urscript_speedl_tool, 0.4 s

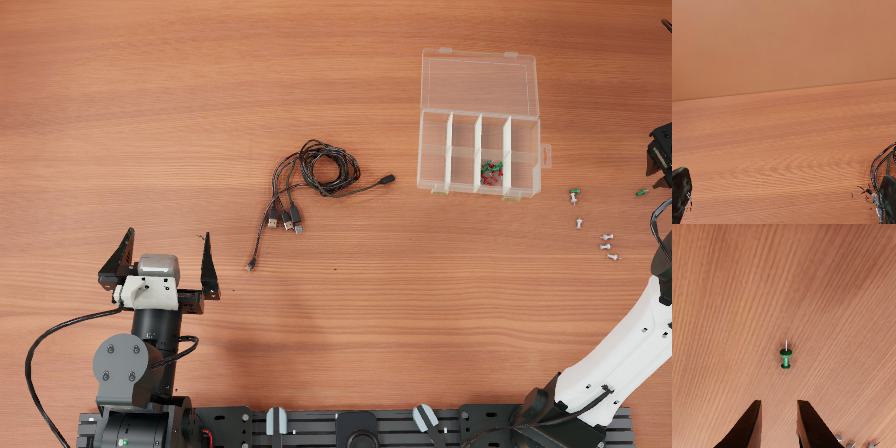R 488 820 328, -1 100 -2, 37 -2 -93, 18. L -224 708 199, 2 9 100, 99 13 -3, 93. Camera 881, -1 96 30, 100 1 0

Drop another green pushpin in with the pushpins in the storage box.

speedl(in_tool([-0.004, 0.001, 0.035, 0.00, 0.00, 0.00]), a=5) # right
rq_move(205) # right
speedl(in_tool([0.000, 0.000, 0.000, 0.00, 0.00, 0.00]), a=5) # left
rq_move(0) # left
